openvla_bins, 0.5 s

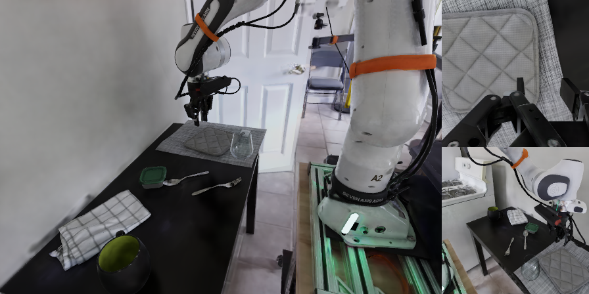R -80 -105 892, 3 83 56, -62 46 -64, 46. Camera 534, -4 -84 -53

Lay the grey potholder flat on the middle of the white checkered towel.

120 127 130 128 126 126 130
